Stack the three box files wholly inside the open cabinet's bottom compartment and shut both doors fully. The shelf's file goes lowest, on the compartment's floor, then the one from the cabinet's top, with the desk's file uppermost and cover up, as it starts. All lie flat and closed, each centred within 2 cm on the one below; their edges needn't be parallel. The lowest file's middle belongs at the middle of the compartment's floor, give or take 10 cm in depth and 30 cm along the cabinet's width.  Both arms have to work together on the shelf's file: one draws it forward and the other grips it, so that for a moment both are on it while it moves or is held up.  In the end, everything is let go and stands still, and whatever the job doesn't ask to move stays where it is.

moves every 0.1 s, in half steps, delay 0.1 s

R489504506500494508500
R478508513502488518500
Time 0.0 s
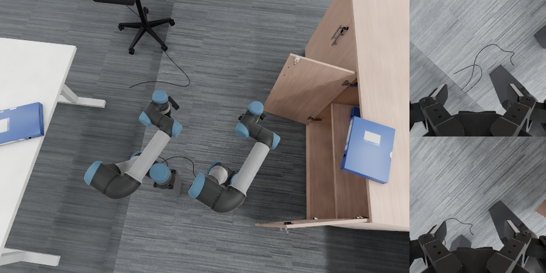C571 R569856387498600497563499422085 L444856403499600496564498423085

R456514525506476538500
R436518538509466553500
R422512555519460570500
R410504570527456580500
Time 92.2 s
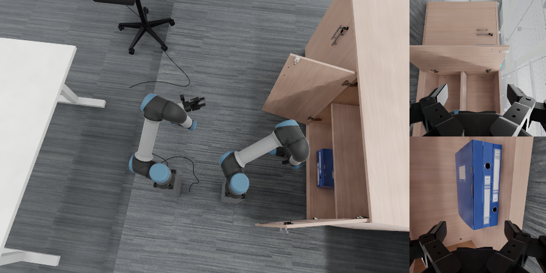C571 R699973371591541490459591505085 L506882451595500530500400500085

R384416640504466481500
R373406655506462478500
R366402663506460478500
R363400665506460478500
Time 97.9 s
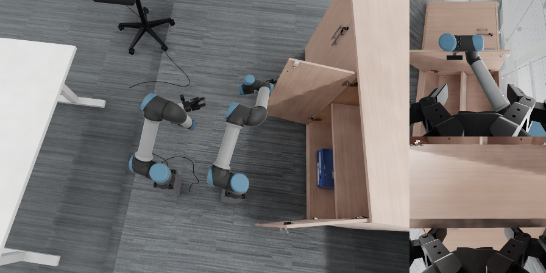C571 R648914501599500516500600499085 L506882451595500530500400500085

R469490321502524500500
R475490299502528500500
R486490284502524500500
R496490274502520500500
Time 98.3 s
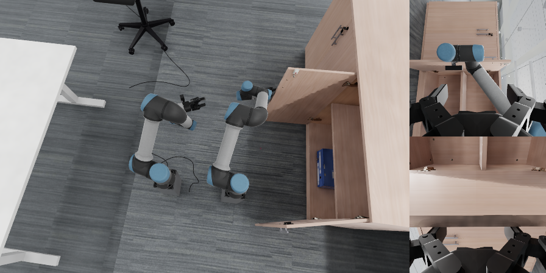C571 R644914481600500507500600499085 L506882451595500530500400500085

R512490271502514500500
R524492270502510500500
R540492271502508500500
R553492274500506500500
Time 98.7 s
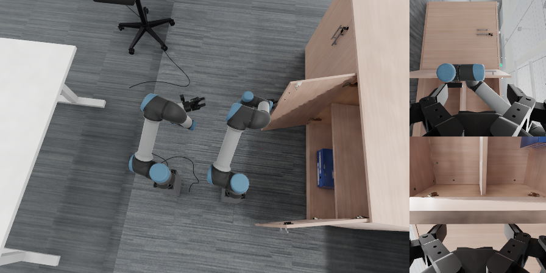C571 R645914455600500500500600499085 L506882451595500530500400500085

R569492279500506500500
R582492283
R598492292502506500500
R609494298
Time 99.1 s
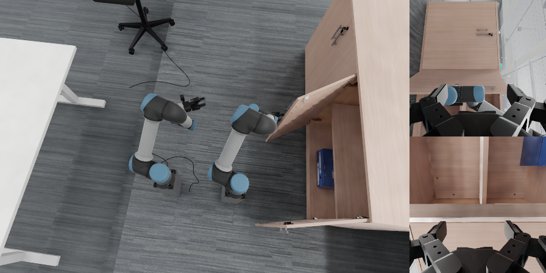C571 R653914429600501498499600499085 L506882451595500530500400500085

R623494307
R633494315
R646494327
R656494337500498500500
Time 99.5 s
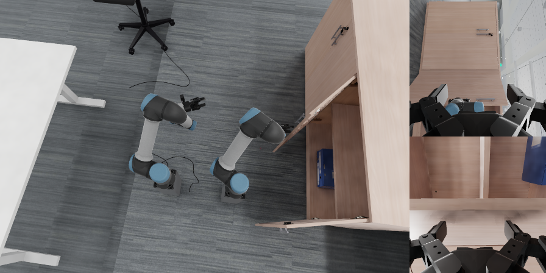C571 R668914406600501496499600500085 L506882451595500530500400500085

R667494349
R677494359
R677494378502496498500
R676494392
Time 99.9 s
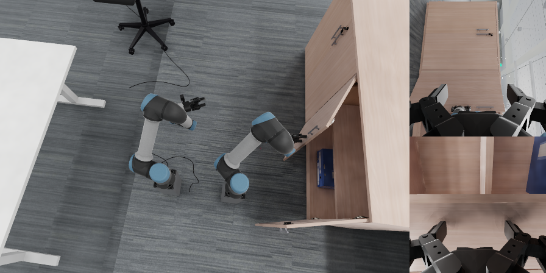C571 R688913388600501497499600500085 L506882451595500530500400500085

R661494411
R649498428500496500500
R627498445
R610500457
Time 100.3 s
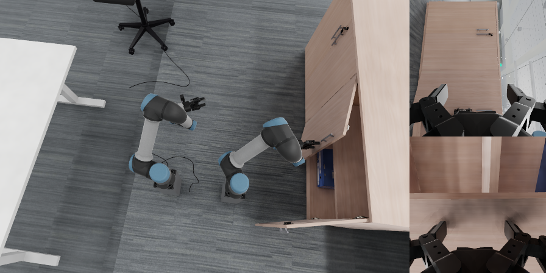C571 R708913377600500498500600500085 L506882451595500530500400500085

R591500467
R579500476
R563500481
R554500485
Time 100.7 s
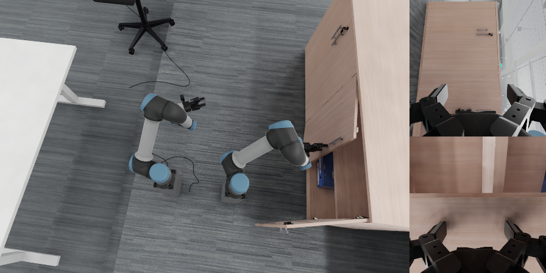C571 R720913373600501499499600500085 L506882451595500530500400500085

R545500489500498500500
R539500490
R527500492
R517500494
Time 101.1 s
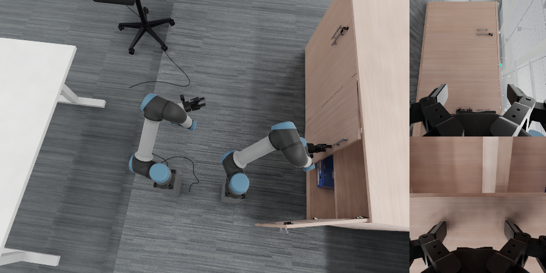C571 R725913371600501500499600500085 L506882451595500530500400500085

R509500496
R505502497
hold
hold
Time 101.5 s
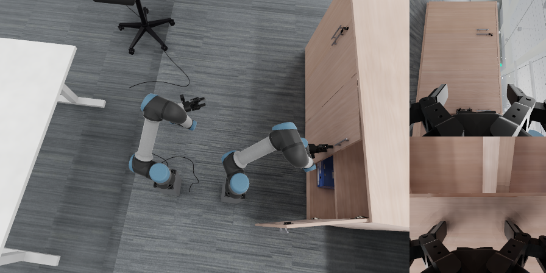C571 R727913371600500500500600500085 L506882451595500530500400500085

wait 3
R504500501
R508500500
R514500499
R518500498
R520500498
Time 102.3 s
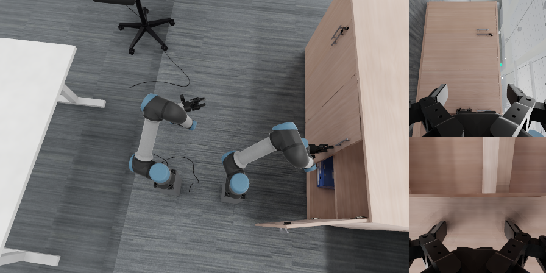C571 R728913370600501500499600500085 L506882451595500530500400500085

R520502498
R516502499
R510502498
R506500499
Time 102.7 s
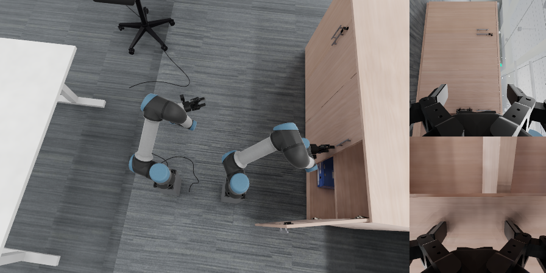C571 R730913370600501500499600500085 L506882451595500530500400500085

R504500499
R485488499
R467476499
R426448497
R391422496498498500500
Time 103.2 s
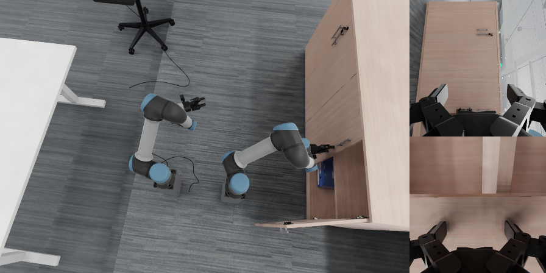C571 R729913370600501500499600500085 L506882451595500530500400500085

R362392486491494506500
R344370477484488511500
R346350456470478521500
R352336439459470529500
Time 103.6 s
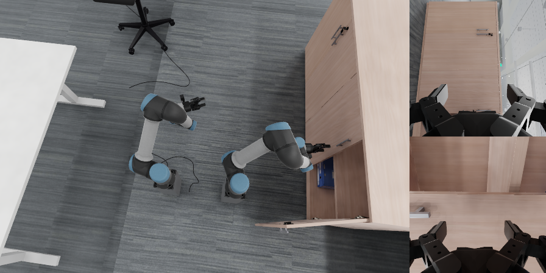C571 R715901369600503502497600497084 L506882451595500530500400500085

R372330416445460540500
R388326401436454548500
R399326388429448553500
R406324383426446556500
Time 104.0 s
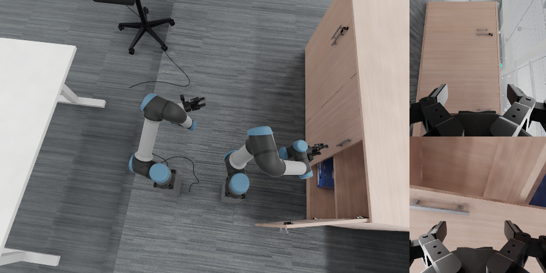C571 R701882359597521514484595474084 L506882451595500530500400500085

R411320375424442555500
R412316369423440553500
R411316357422434549500
R409316347423430544500
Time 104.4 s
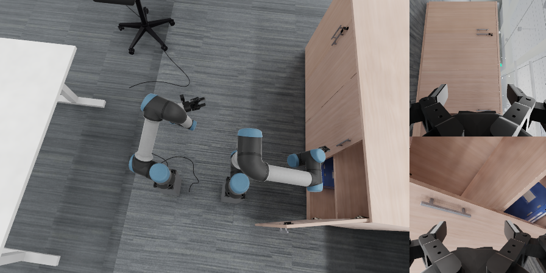C571 R691863345585548523473577442084 L506882451595500530500400500085

R407324336428426537500
R405330328433424530500
R405344317439420521500
R403356310444418514500
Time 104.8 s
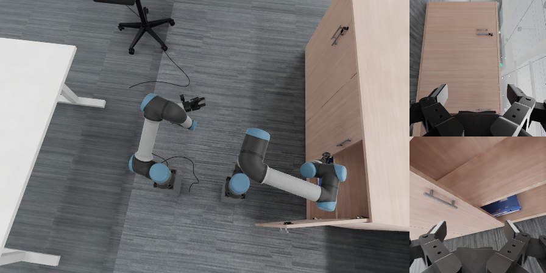C571 R682844326568569527482551416084 L506882451595500530500400500085

R403370299448412507500
R403378289453408502500
R401390278460404496500
R399396268465398491500
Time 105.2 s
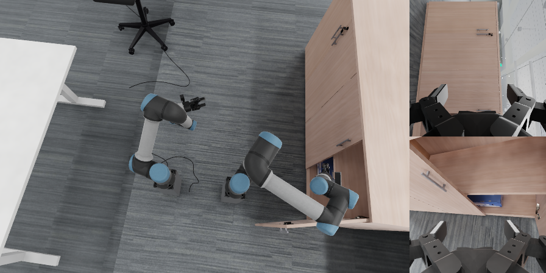C571 R672831307555578530506532406084 L506882451595500530500400500085

R394402256470394486500
R390404245474390483500
R388406235476386481500
R382408226477382478500
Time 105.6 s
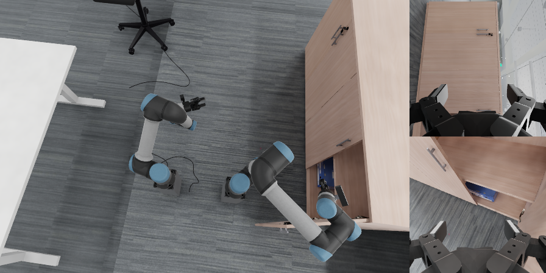C571 R663823286545581537536521409084 L506882451595500530500400500085

R386428225481382475500
R390448227485382475500
R410494251490394473500
R430538280497406474500
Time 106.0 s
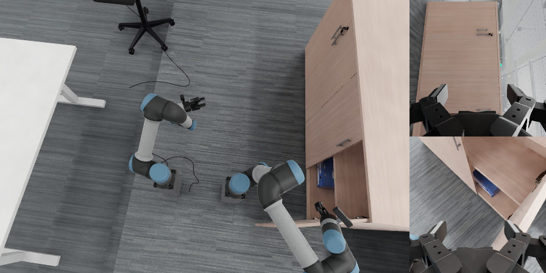C571 R654815259534582546569511428084 L506882451595500530500400500085

R452578316503424475500
R472604353508440478500
R485610409507458484500
R492610453506470489500
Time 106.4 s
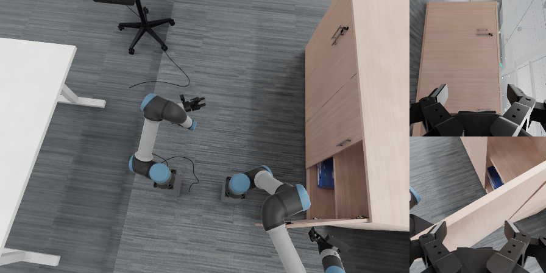C571 R647822236525579556590503456084 L506882451595500530500400500085

R494594491505482493500
R495578517504490497500
R496554521
R498534519
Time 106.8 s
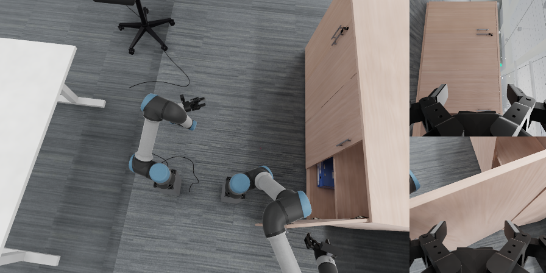C571 R646834232522577560594500465084 L506882451595500530500400500085

R499516515
R500506510
R499500506
R498498502
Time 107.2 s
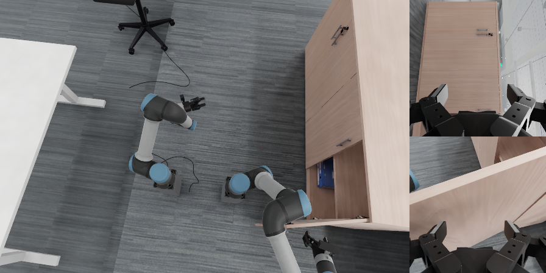C571 R646838234522576561594501466084 L506882451595500530500400500085

R500496500
R500496498
R500496498
R500496498
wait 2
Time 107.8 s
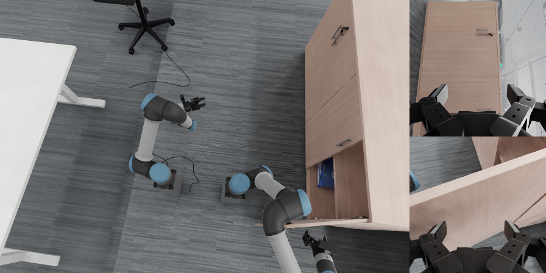C571 R646837234522576561594501466084 L506882451595500530500400500085

hold
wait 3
R498502511500502500500
R497504523500506500500
R494506538500508498500
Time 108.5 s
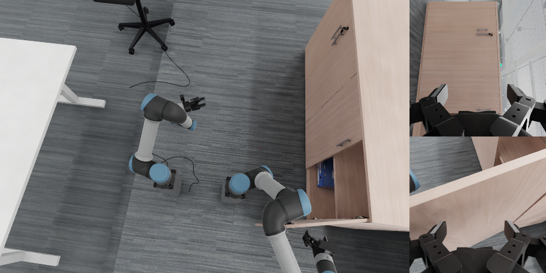C571 R646837234522576561594501465084 L506882451595500530500400500085

R490506551500512498500
R490508569502516498500
R489508584502520498500
R493512614504526499500
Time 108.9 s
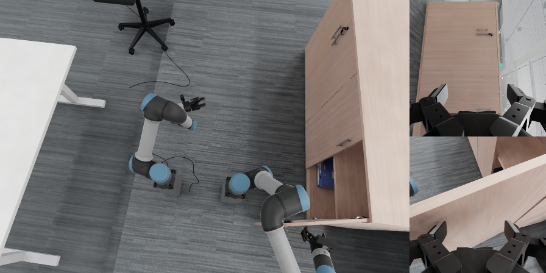C571 R645837240525576560592500461084 L506882451595500530500400500085

R496514640504532497500
R511518671504538497500
R525520697505544497500
R546522711505548497500
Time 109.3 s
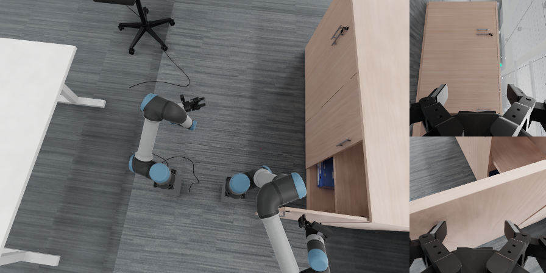C571 R644838252531576557588500452084 L506882451595500530500400500085

R562522718505550497500
R583528714505550495500
R598534708505550495500
R618546694507554493500
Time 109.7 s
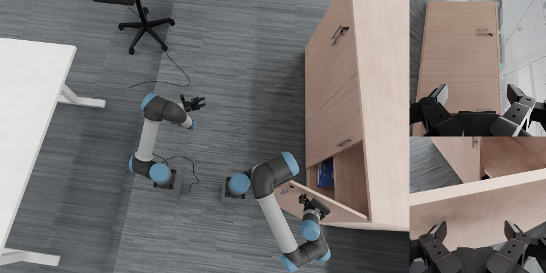C571 R652841280545574550574500433085 L506882451595500530500400500085

R632556685510558490500
R649562667511564485500
R665566656512570481500
R685570641514576477500
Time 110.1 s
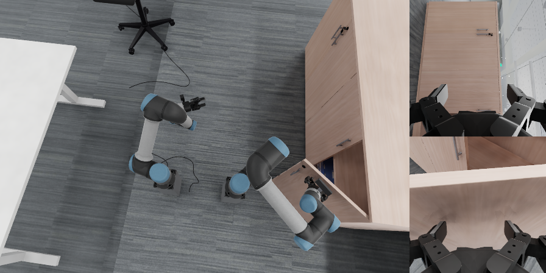C571 R666847301556573539557500418085 L506882451595500530500400500085

R705572631513582473500
R720570616512584469500
R732568603512586467500
R724560584512580467500
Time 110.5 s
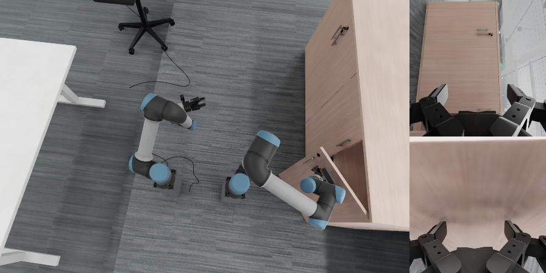C571 R683856313569569524534498406085 L506882451595500530500400500085

R704550568510572467500
R665538549509558474500
R627532533506544478500
R594526521503532485500
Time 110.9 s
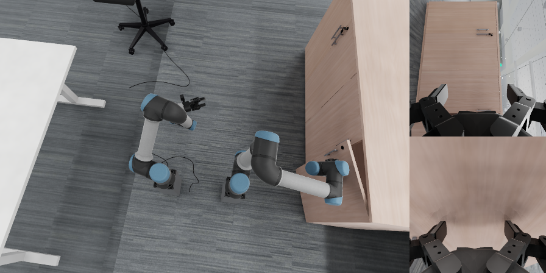C571 R706862320580560505507499400085 L506882451595500530500400500085

R572524512502524489500
R557520507501518494500
R546518503499514496500
R537516501499512496500
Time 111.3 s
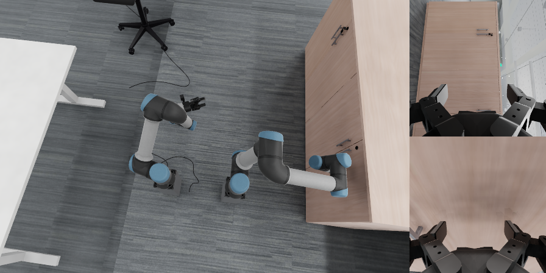C571 R717865322583555494492500400085 L506882451595500530500400500085

R533514499500510498500
R529514500500508498500
R526512499500506498500
R518510500
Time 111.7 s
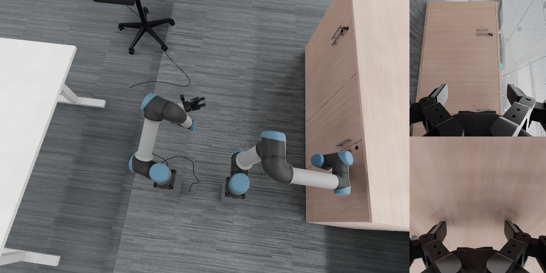C571 R721866322584554490488500401085 L506882451595500530500400500085

R513508501
R509506502
R509504502
R485500505
